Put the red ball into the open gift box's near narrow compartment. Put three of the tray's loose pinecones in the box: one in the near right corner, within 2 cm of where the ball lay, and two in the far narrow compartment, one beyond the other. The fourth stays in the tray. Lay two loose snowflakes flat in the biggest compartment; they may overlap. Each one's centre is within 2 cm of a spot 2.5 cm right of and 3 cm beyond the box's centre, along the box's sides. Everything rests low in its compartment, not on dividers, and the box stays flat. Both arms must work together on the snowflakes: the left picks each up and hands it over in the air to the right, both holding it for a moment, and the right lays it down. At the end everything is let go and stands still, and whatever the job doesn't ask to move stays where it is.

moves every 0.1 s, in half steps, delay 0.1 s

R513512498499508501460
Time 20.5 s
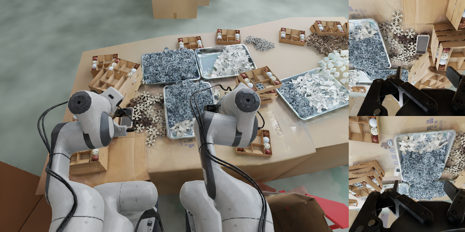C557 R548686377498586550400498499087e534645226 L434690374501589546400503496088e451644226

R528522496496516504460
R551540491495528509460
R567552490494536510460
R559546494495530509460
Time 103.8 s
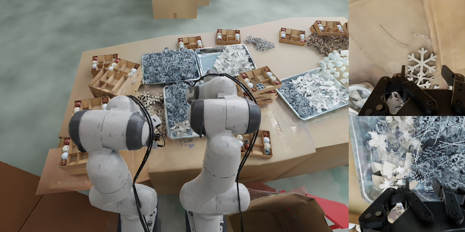C557 R547768427500600500489500599050e537631333 L459780385500600510402498519073e454623318

R500526503 L500518500506500500500
R499522504 L499514501
R499520504 L497512503
R499518504 L496510504
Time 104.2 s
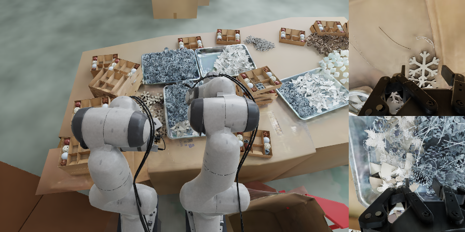C557 R547772427500600500489500599050e537632335 L459782385500599514402497519073e455624320

R499520504 L496512504
R497522503 L497512503
R497524503 L497514503
R497518503 L499512504
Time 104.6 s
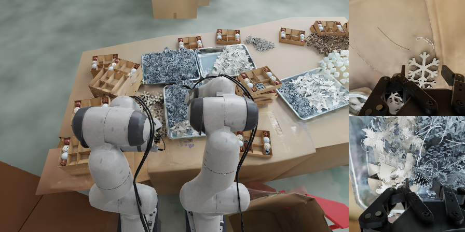C557 R547774427500600500489500599050e537633337 L459783384500599514402497519073e455624321

R497512503 L499510504
R497506503 L497506506
R497502503 L497504506
R497502506 L497504506
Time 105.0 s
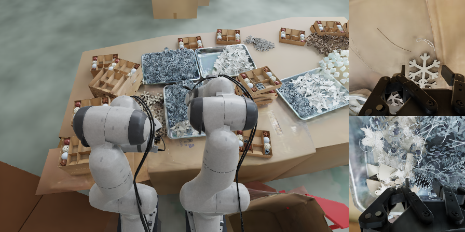C557 R547776427500600500489500599050e537634338 L459784384500599514402497519073e455625322

R499502504 L499504507
R499502504 L499504507
R499502504 L500502506
R499500504
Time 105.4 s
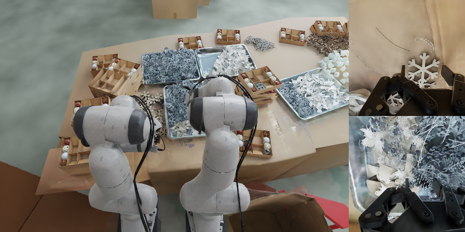C557 R547776427500600500490500599050e537634338 L458784385500599514402497519073e454625323

R499500504
hold
hold
hold
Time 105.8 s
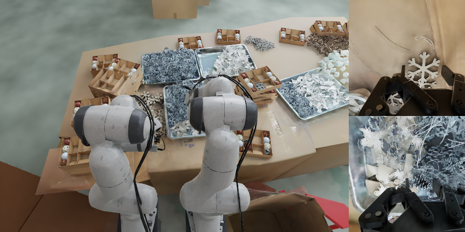C557 R547776428500600500489500599050e537634338 L459785385500599514402497519073e454625323

hold
hold
hold
R501500499500500500460 L501500499500500500460
R501500499500500500460 L501500499500500500460
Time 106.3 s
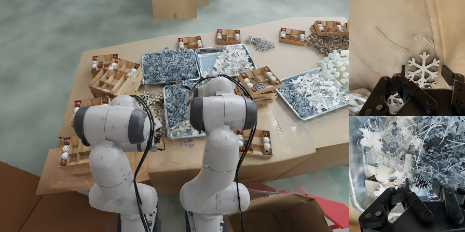C557 R547776428500600500489500599048e537634338 L459785385500599514402497519071e454625323

R501500499500500500460 L501500499500500500460
R501500499500500500463 L501500499500500500460
R501500499500500500467 L501500499500500500460
R501500499500500500467 L501500499500500500460
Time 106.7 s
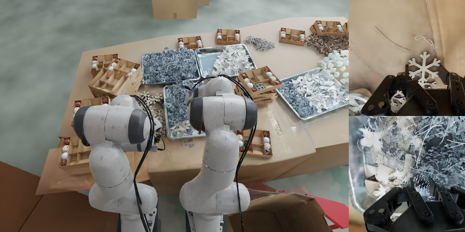C557 R547776428500600500489500599033e537634338 L459785385500599514402497519060e454625323

R501500499500500500467
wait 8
R499478499 L501490499
R499456499 L501480499
R503426494 L501466499
R506402490 L500452497
R508410485 L496452496
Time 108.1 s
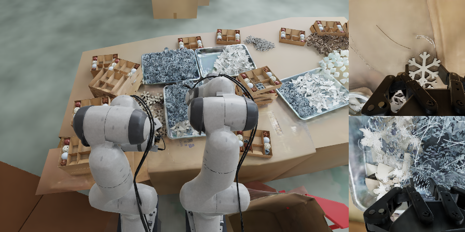C557 R547772428500600501489499599033e538633336 L459783386500599514402497520060e454625322

R532428467 L495436493
R554452446 L495422490
R562470437 L495418490
R569482425 L504410490500496497490
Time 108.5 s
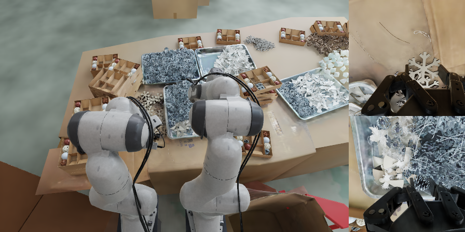C557 R552763427499600502489498599033e538629330 L459777386500599514402497521060e454622314

R571484424 L508406488498496493490
R565484427 L512410487498496493490
R567484428 L529424488496496483490
R567484428 L545438492494498473490
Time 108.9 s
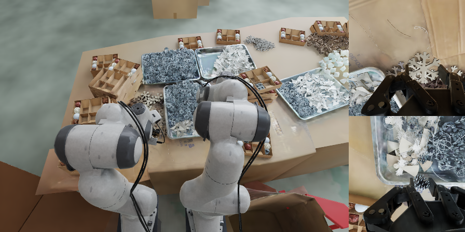C557 R563763418499600500489500599033e541626325 L461765387502599513402500520060e451618302

R564484431 L551452494494500471490
R567484434501500499490 L558462501492502466490
R570486434 L564468506491504465490
R566486438501502499490 L563472511491504465490
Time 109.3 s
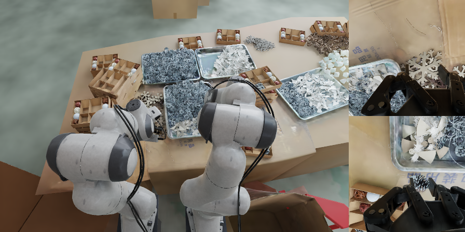C557 R574762409499600499489501599033e543624321 L469759385517598510403514519060e449617295

R570486439499504499490 L565474515491504465490
R573488442496508499490 L563476516492502464490
R571488448494510497490 L559480518491502465490
R575488449487514499490 L561484519491502465490
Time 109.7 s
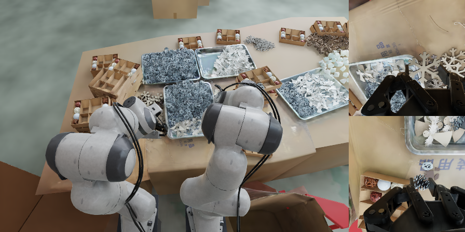C557 R585762401499600498493502600033e546624318 L479756385534594506407533519060e449617296

R578488452482518500490 L562486521491502465490
R578488460480518498490 L558488522492502466490
R585494468477522498490 L567486525491502462490
R588504474474524496490 L574484526490504457490
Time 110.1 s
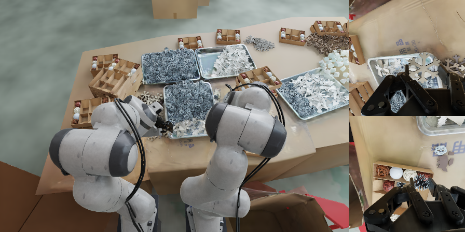C557 R596761394497600492501508600033e548624318 L490753386551586501415550518060e450618299

R574516480477522496490 L582484528489504452490
R559524488480518495490 L585484531487502451490
R539530495483514495490 L584486532487502451490
R527528497486512495490 L584488532487502451490
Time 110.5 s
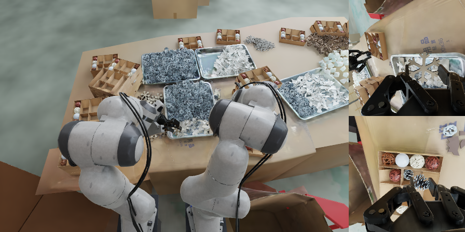C557 R605763391496599485509516598033e552627323 L504750387571570495431571515060e453619306

R520528499488510495490 L583490534489502452490
R517526499491508495490 L580490534490502451490
R514524499493506496490 L580490534489502450490
R513524501496506496490 L578492532489502450490
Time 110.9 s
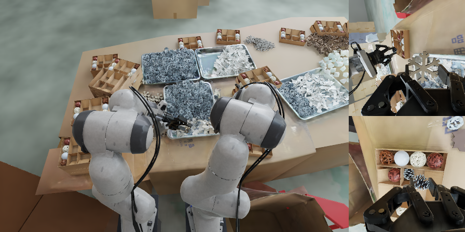C557 R607768390496598481511519598033e553629327 L519746388587548491453587511060e458623317

R513516504497506495490 L577494531489502452490
R512510505498506496490 L570496530489502455490
R512504508498506496490 L553500528491502465490
R512500508500506494490 L543502527491502471490
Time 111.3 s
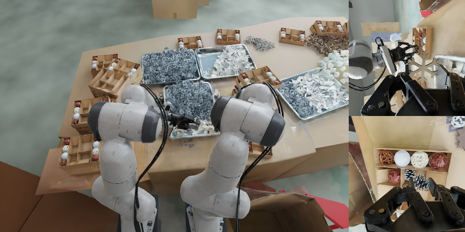C557 R607771389496598479511521597033e554631329 L532743390596525488476597506060e463629328

R512498508501506496490 L534500525493500475490
R510498506501506496490 L528500522495500479490
R509498505500506497490 L521500519495500482490
R506500503 L515502516496500483490
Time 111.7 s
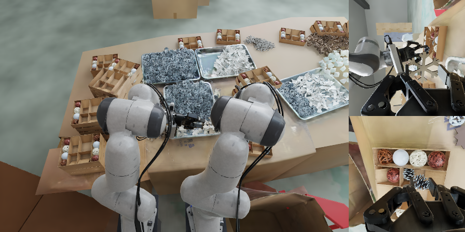C557 R608771390496598480513520597033e554631330 L539742392598512486488599503060e466634335

R504500501 L505502515497500489490
L502504515498500490490
L502502515498500490490
L506502514497500489490
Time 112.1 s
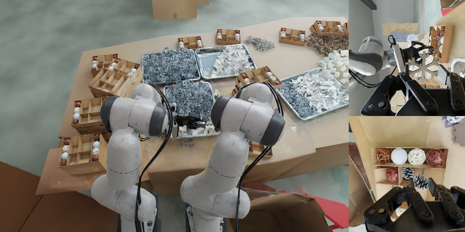C557 R609771391496598480514520597033e554631330 L542741392599506486494600501060e467637338

L509504514497500489490
L505506512497500492490
L498508511
L492506512
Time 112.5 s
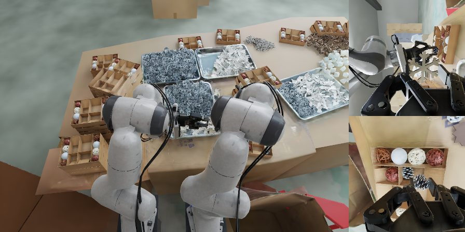C557 R609771391496598480514520597033e554631330 L545741393599501485499600500060e468638339

L489506512
L489504512
L489506509
L493504505
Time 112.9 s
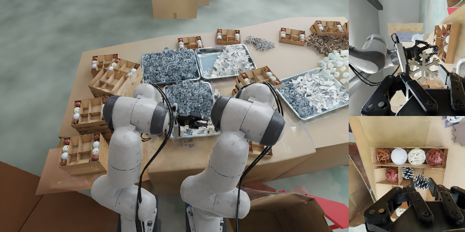C557 R609771391497598480514520597033e554631330 L544741394599500486500600500060e467639340

L497504500
hold
L501500496
hold
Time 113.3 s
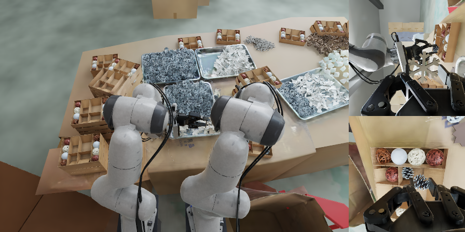C557 R609771391497598480514520597033e554631330 L543742394599500486500600499060e467640341

hold
hold
hold
hold
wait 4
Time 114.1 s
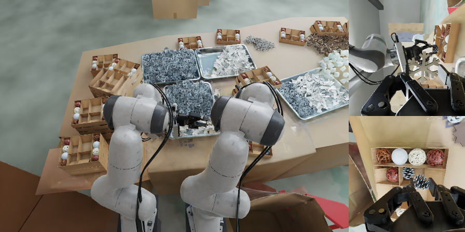C557 R609771390496598479514521597033e554631330 L544742394599500485500600499060e467640341

hold
R501502501
R503502500
R506504500
R507506501
R509508502
R509510502
R509516502
R507522501
R506526503
R506528503
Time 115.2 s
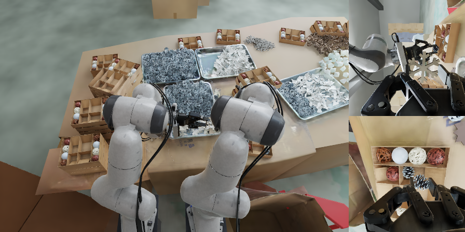C557 R609771390496598479515521597033e554632330 L543741394599500485500600500060e467640341

R507530504
R507530507
R506530508
R508530509
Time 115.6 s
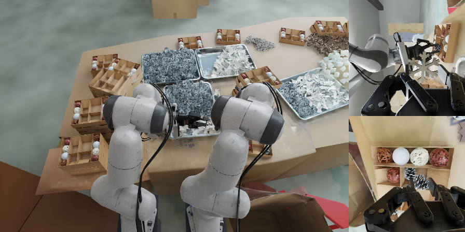C557 R609774389496597477514523596033e555632332 L543741394599500485500600500060e467640341

R506526511
R506522511506498500490
R506518514506498500490
R506516514506498500490
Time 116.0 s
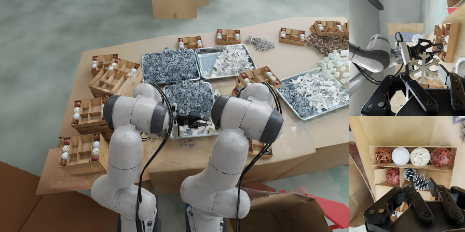C557 R609775388496597477514523596033e555633333 L543741394599500485500600500060e467640341

R506514514506498500490
R505514512506498500490
R502514510
R502510507
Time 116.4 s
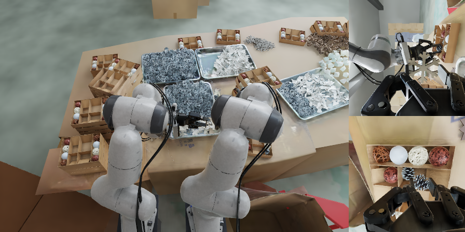C557 R610776389497598478514522596033e555634333 L543742394599500485500600500060e467640341

R499506504
hold
hold
hold
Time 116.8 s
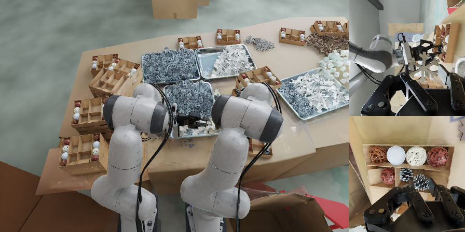C557 R610777390497598479514521597033e555634334 L543742394599500485500600500060e467640341

hold
hold
hold
R499498499500500500514
R499498499500500500505
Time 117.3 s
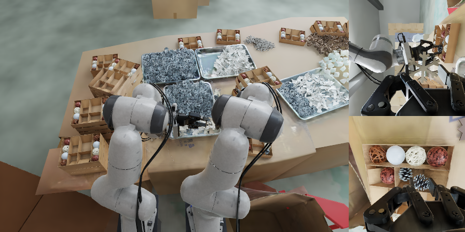C557 R610777390497598479513521597033e556634334 L543741394599500485500600500060e467640341

R499498499500500500505
hold
hold
hold
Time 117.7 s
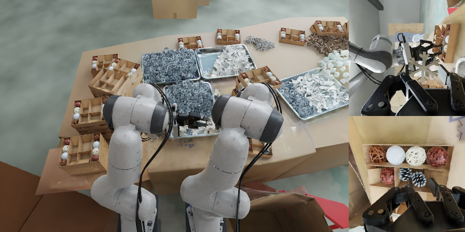C557 R610777390497598479513521597037e556634334 L543741394599500485500600500060e467640341

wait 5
R498492496
R497486495
R495478493
R494472492
R494460489
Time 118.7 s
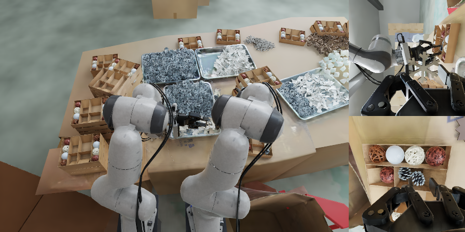C557 R610776391497598480513520597037e555634333 L543742394599500485500600500060e467640341

R494452486
R494428486
R494408486497500503500
R478412486499502516540
